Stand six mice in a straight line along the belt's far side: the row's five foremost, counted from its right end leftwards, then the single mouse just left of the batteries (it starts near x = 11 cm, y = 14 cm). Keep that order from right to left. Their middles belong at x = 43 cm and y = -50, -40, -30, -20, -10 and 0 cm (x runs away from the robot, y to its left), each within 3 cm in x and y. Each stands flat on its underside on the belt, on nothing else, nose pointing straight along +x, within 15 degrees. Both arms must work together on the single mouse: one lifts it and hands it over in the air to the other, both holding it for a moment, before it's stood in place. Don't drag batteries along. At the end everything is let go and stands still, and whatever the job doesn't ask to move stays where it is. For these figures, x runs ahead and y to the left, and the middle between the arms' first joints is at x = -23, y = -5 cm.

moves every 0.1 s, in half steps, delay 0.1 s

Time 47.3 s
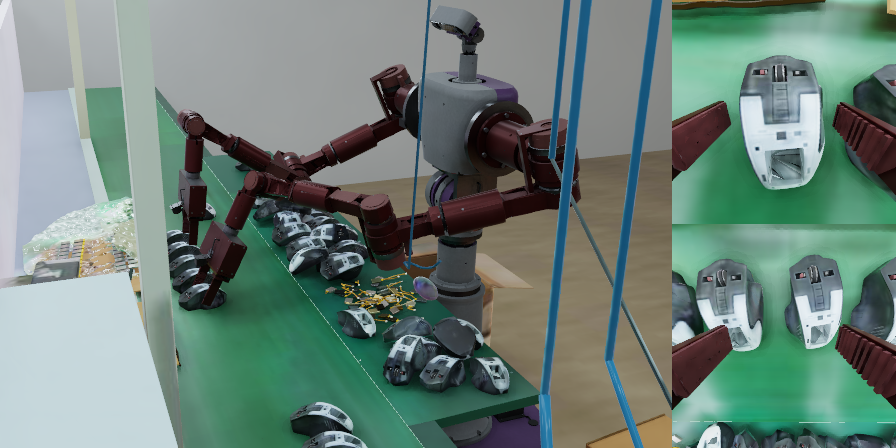C520 R398691741489599496465500594087e469664788 L415704678458589481460501591088e519639637

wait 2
L500486500
L498474500
L500444498
L502420498500502500500
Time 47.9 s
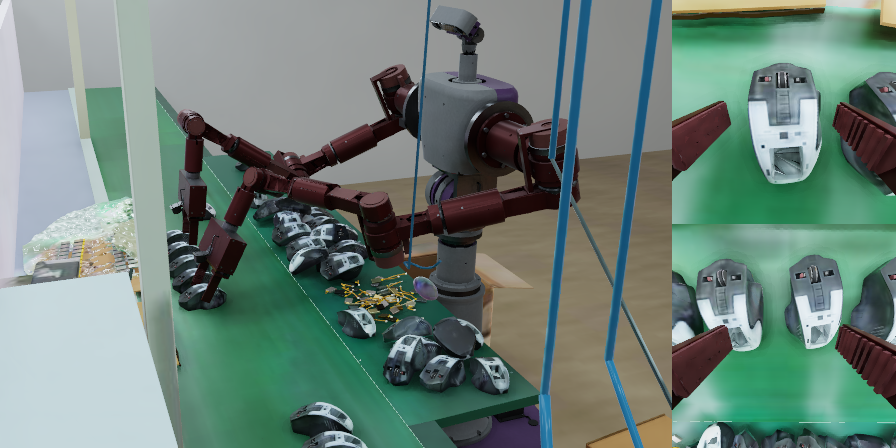C520 R398691741489599496465500594087e469664788 L415700678458588480459501591088e519637635

L549440488504526489500e496470416
L595472476508546477500e510492370
L614492461507552471495
L620500464503554468495
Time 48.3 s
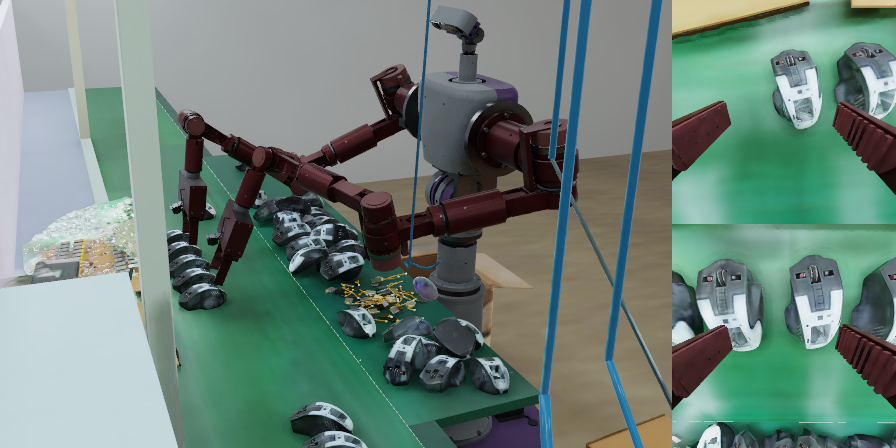C520 R398691741489599496465500594087e469664788 L432690675468594495488501599085e520633617

L622504464499554469500
L621504466499554469500
L621504466495554469500
L622504464491556470500
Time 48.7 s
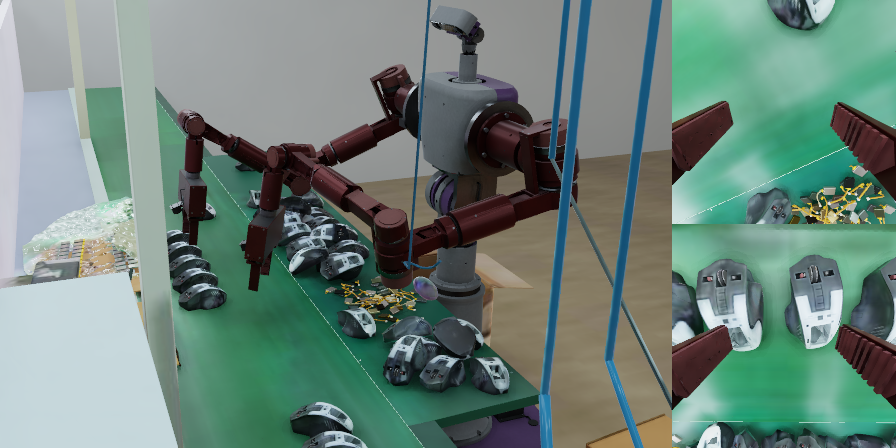C520 R398691741489599496465500594087e469664788 L458691668491600502530501596084e525636602

L623504466487556471500
L621504466484554473500
L621504466482556475500
L621502466480556476500
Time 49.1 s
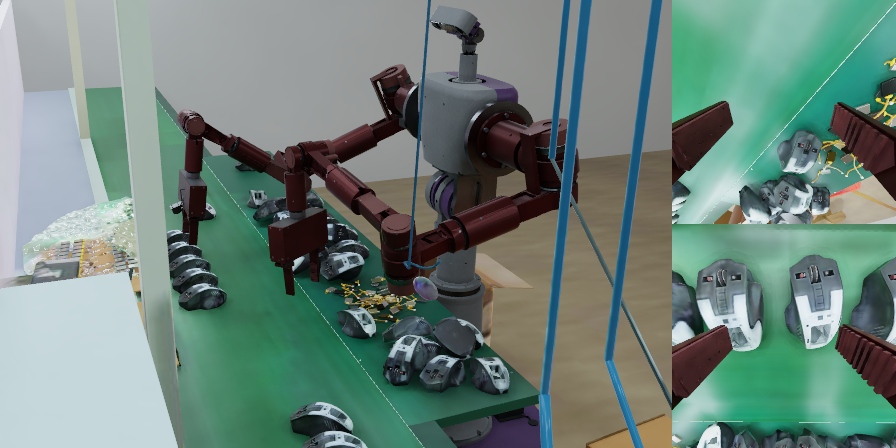C520 R398691741489599496465500594087e469664788 L481691662508599493563501578084e527636596

L607502470479550480500e505512497
L590502473480542486500e504508501
L562502484487528492500
L537502488491518494500
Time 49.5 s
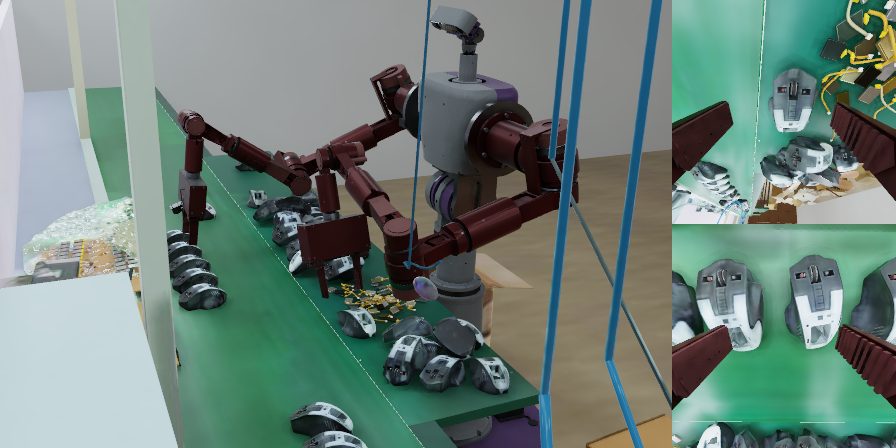C520 R398691741489599496465500594087e469664788 L503691656515596475585500552084e528637595

L517500495496508497500
L504500499e498490498
Le498490498
hold
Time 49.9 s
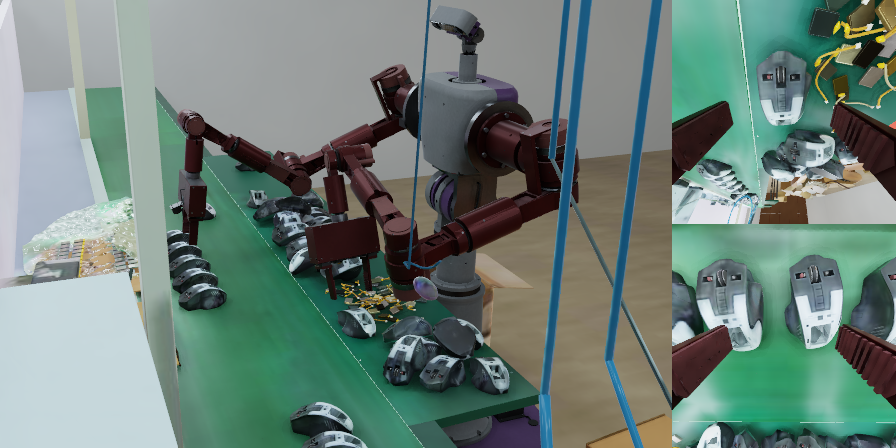C520 R398691741489599496465500594087e469664788 L506692655516595471588500547084e528637595

hold
hold
L502516498500502500500
L505532495
L505552495500502500500
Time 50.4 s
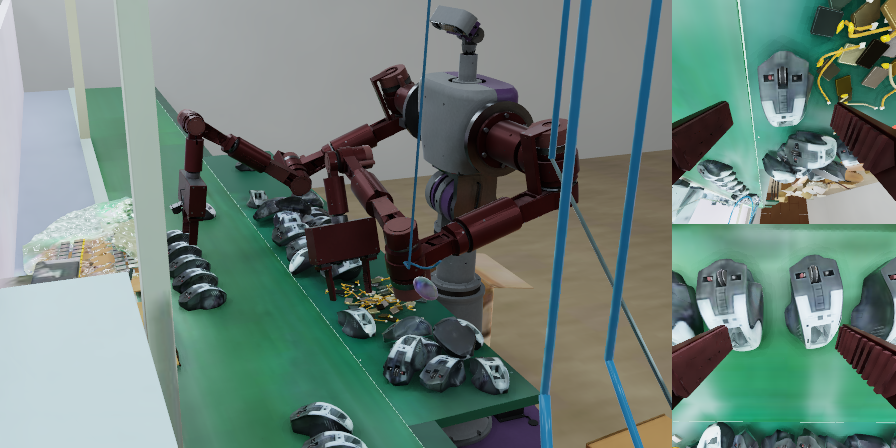C520 R398691741489599496465500594087e469664788 L506693654515595471588500547084e529637594

L503564496
L502550498
L502534498
L500516500500502500495
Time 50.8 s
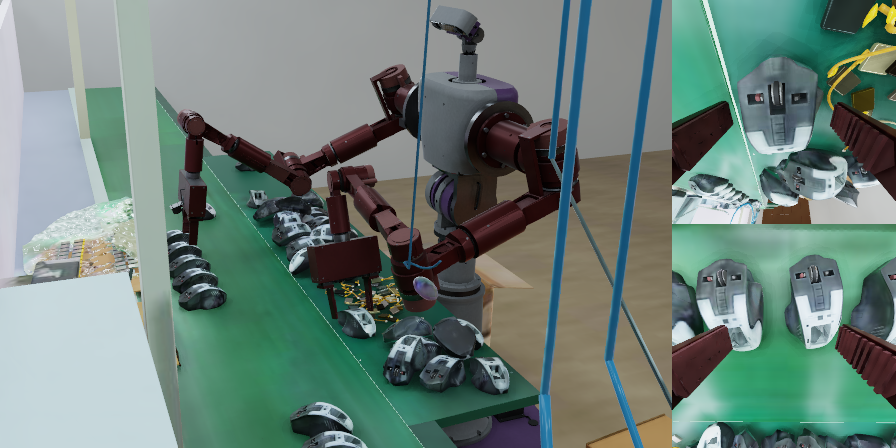C520 R398691741489599496465500594087e469664788 L507704654515595471589500546084e531642593

L500502500498502500495
L500498500498500500493
L500500500500500500493
L500500500500500500493
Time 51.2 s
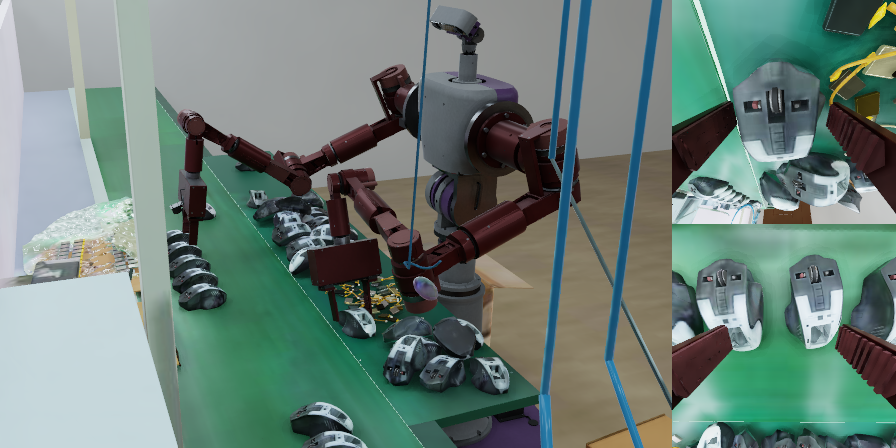C520 R398691741489599496465500594087e469664788 L507705654515594471589500545075e531642594

L500500500500500500493
L500500500500500500493
L500500500500500500493
L500500500500500500493
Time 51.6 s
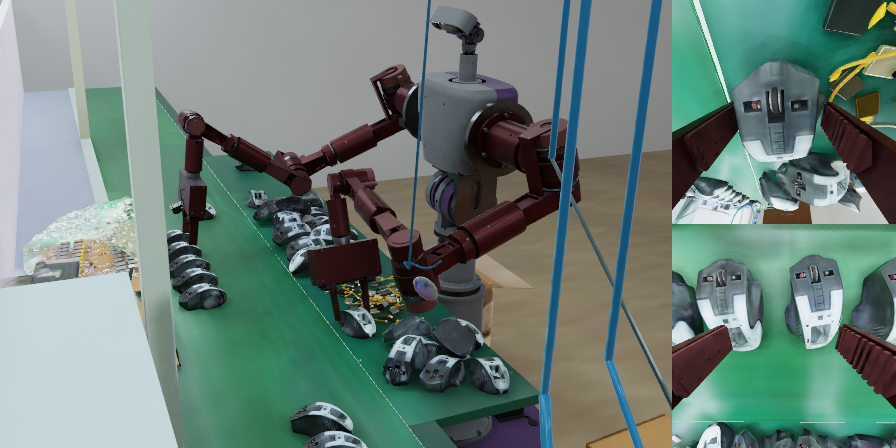C520 R398691741489599496465500594087e469664788 L507705654515594471589500545067e531642594

L500500500500500500495
L500500500500500500495
R508498491500498500500 L500486500500500500506
R513498484500496500500 L500472500
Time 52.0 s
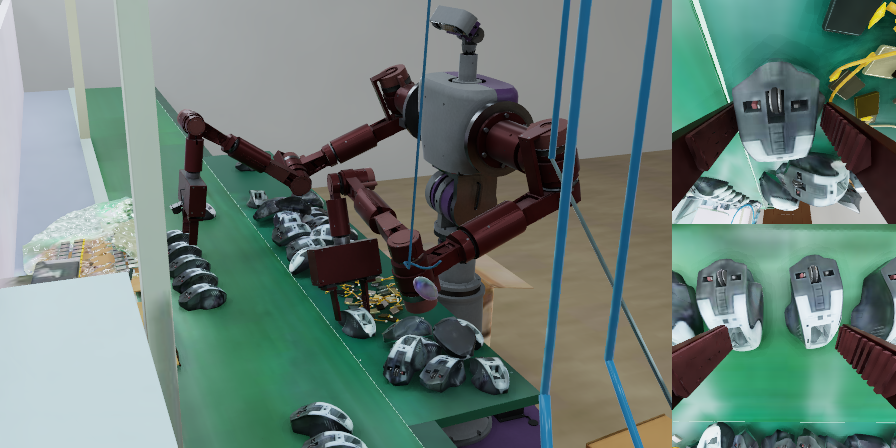C520 R399691741489599496465500594087e470664787 L507705654515594470589500545066e531641594

R523494470500492502500 L498444500
R533492461499488504500 L500422500
R548488443497482504500 L489428496500480500500
R560486433497478506500 L477442492500458500500
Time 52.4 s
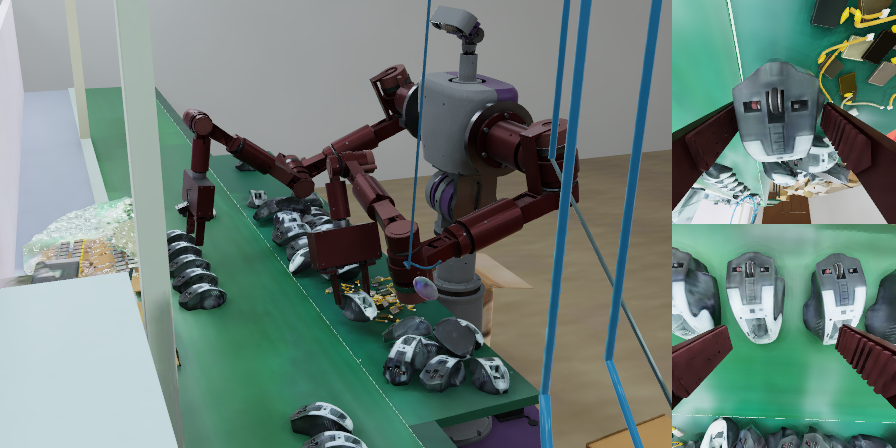C520 R406689733488599494457500590087e472666784 L506691654517594471586500551066e529637593

R565486426497474508500 L466468488500440500500
R564486424497474506500 L460490487500428500500e500478486
R566484420495476505500 L456496486500424500500e503480484
R568482420495476507500 L454494484500424500500
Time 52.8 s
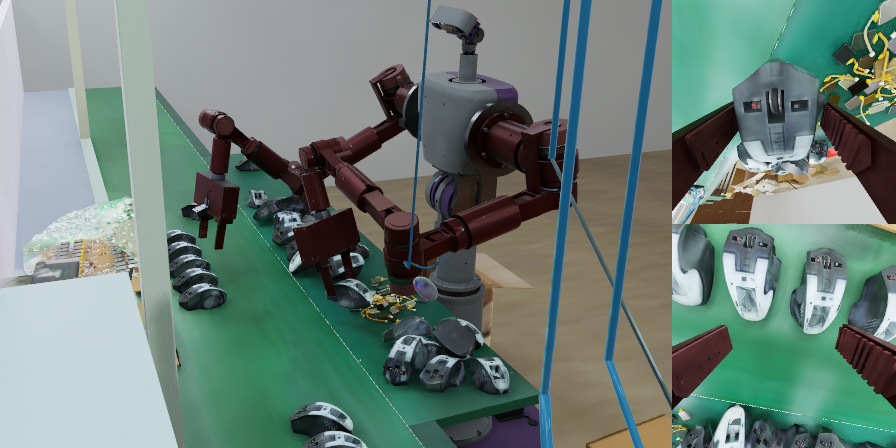C520 R419686716484598488441500581087e477668777 L498687651529594483550501587066e528633592

R568484422495474505500 L453496488502424500500
R568484422495474505500 L449496491502424500500
R568484422495476505500 L442498496500424500500
R568484420495476505500 L437496501500424500500
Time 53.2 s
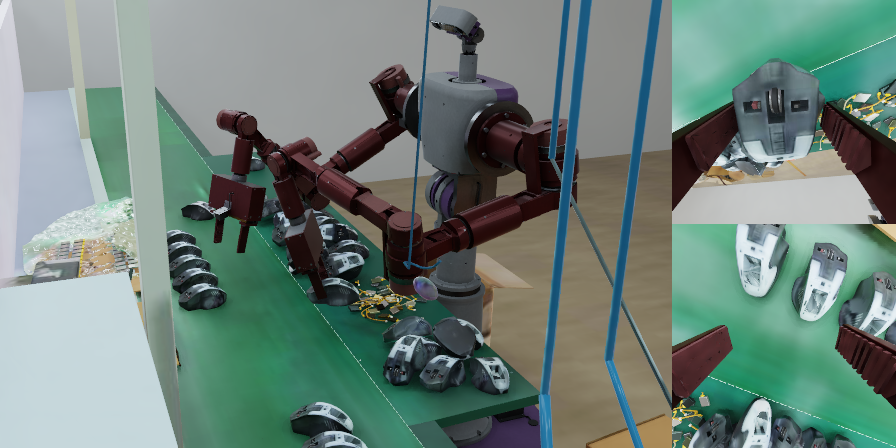C520 R432683702483597483429500570087e482669771 L489687649533594499501501600066e529632590

R568482420493474505500 L427496510500424500500
R568482422493474505500 L418496514500424500500
R566484424493476505500 L408494525502424500500
R563484426493476503500 L404494530502424500500
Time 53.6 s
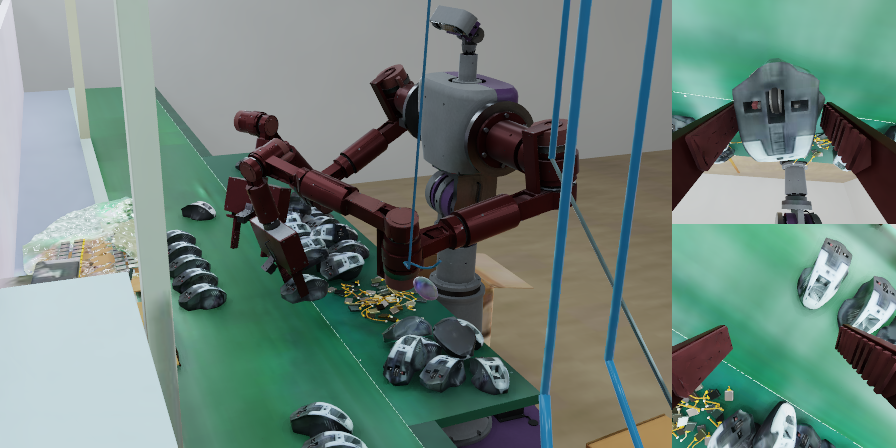C520 R448679684484595474416500554087e487669763 L470686652527594519439501579066e527630594

R553486440495480503500e503488480 L409494531500434500500
R541490452495486503500e498488487 L418494529500442500500e481496541
R526492468498490502500 L444496521500460502500e487500528
R520496479498494500500 L467498513500478500500
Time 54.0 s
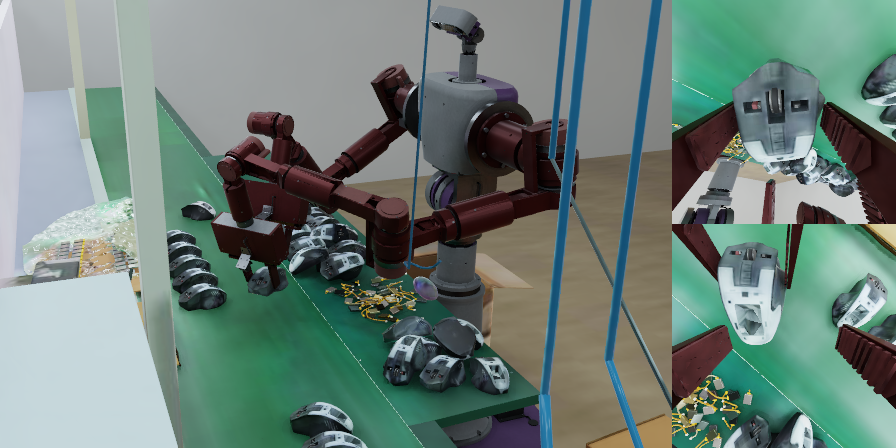C520 R456676674485594470410500544087e489667759 L454685657517595528413501549066e523629600

R510498490 L485498504500490500500
R503500496 L495500503
L500500500
hold
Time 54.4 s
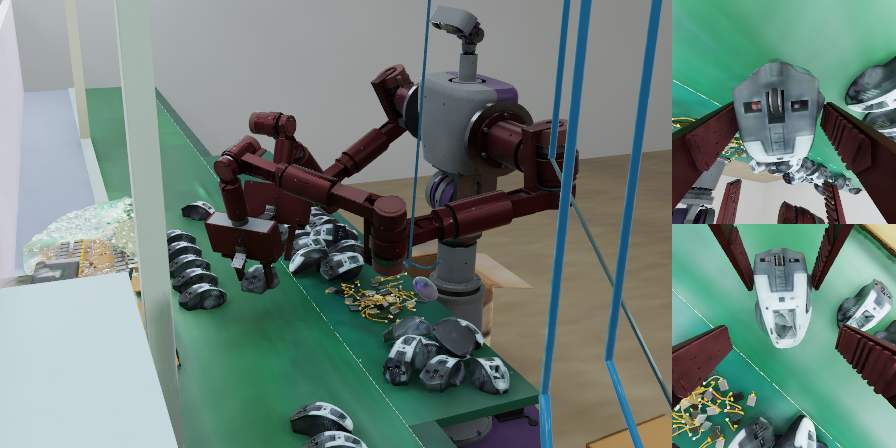C520 R458676672486594469410501543087e490667758 L451685658514595529410501543066e523628602

hold
R497506491
R494512485500498500500
R492524474500496500500
R490534466
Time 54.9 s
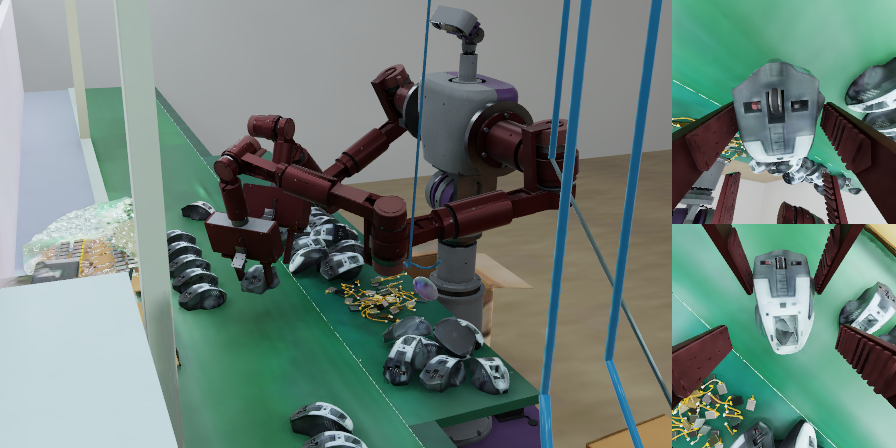C520 R457678670486594468409501542087e490667757 L451685658514595529410501543066e523628602

R492532474
R494526487
R495522493e493502507
R497518493e492500509
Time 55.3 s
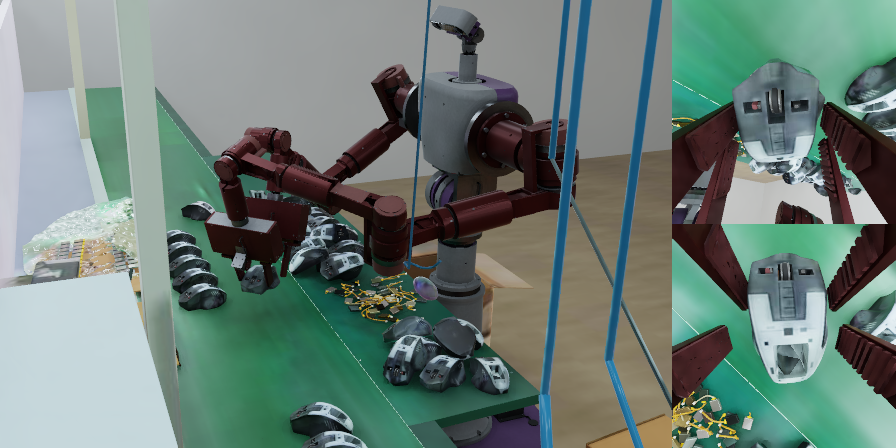C520 R456684665487594468409501541087e491667757 L451685658514595529410501543066e523628602

R498510498502498500495
R500502500502498500495
R500500500500500500493
R500500500500500500493
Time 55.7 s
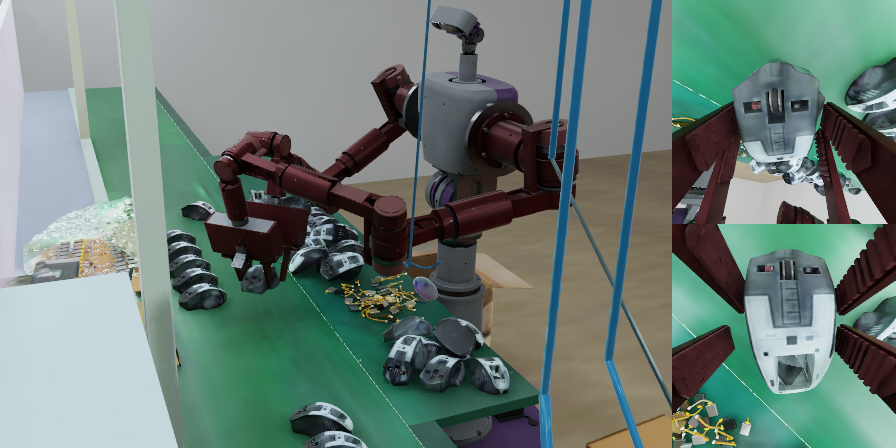C520 R456686664487594468408500540080e490667757 L451685658514595529410501543066e523628602

R500500500500500500493
R500500500500500500493
R500500500500500500493
R500500500500500500493
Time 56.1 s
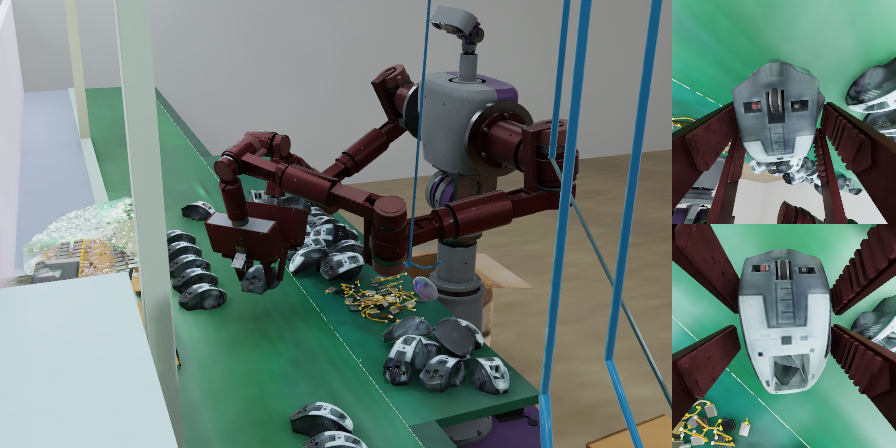C520 R455686664486594469409500540072e490667758 L451685658515595529410501543066e523628602

R500500500500500500493
R500500500500500500493
R500500498500500500495
R500500500500500500495
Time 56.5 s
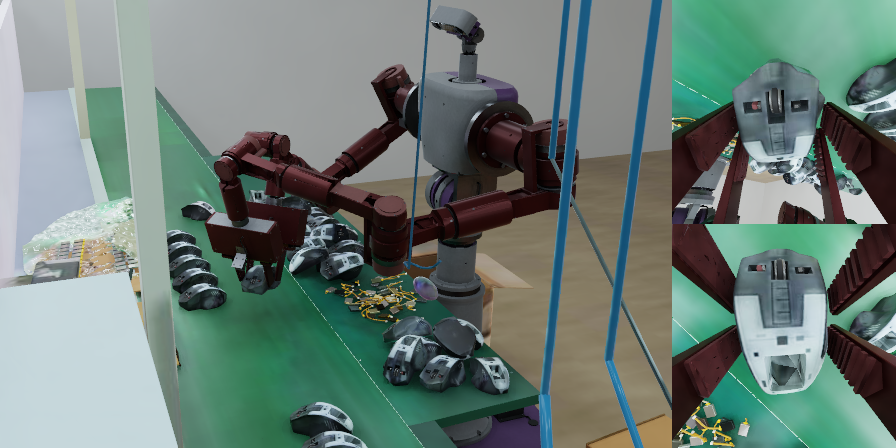C520 R455686664486594469409500541068e490667758 L452685658515595529410501543066e523628602

R500500500500500500506
hold
hold
hold
